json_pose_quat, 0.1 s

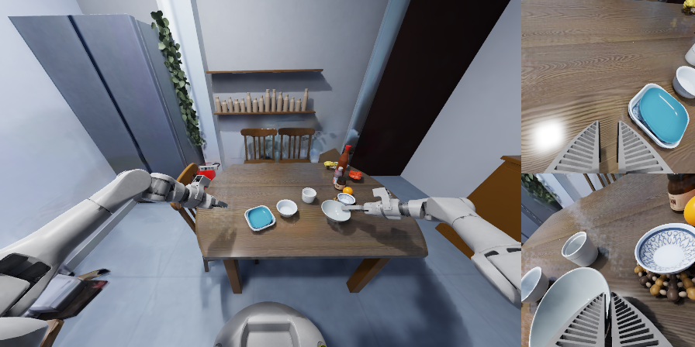R 610 -433 73, 59 53 -61, 23 -84 -50, 5. L 581 223 140, 50 -38 -78, -35 -91 22, 24. Base. Camera 51 27 689, 83 0 -56, -1 -100 -2
{"right": {"position": [0.610, -0.433, 0.073], "rotation": [0.285, -0.897, -0.023, -0.337], "gripper": 0.005}, "left": {"position": [0.581, 0.223, 0.140], "rotation": [0.162, 0.933, -0.139, 0.291], "gripper": 0.024}, "base": [0.000, 0.000, 0.000]}

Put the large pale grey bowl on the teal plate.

{"right": {"position": [0.609, -0.433, 0.081], "rotation": [0.285, -0.897, -0.024, -0.336], "gripper": 0.000}}
